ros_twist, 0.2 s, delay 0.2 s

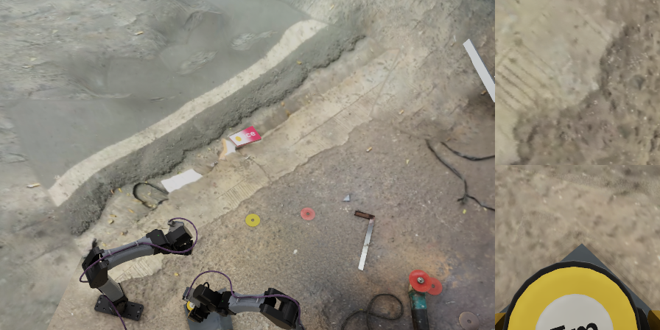R 62 80 61, 8 64 -77, 99 -13 0, 65. L 269 214 156, 51 6 -86, 9 -100 -1, 92. Camera -558 -292 1995, 57 14 -81, 24 -97 0

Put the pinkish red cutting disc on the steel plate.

right_twist: {linear: {x: 0.001, y: -0.003, z: 0.000}, angular: {x: 0.01, y: 0.01, z: 0.01}}
right_gripper: {position: 0.080}
left_twist: {linear: {x: 0.000, y: 0.000, z: 0.000}, angular: {x: 0.00, y: 0.00, z: 0.00}}
left_gripper: {position: 0.093}
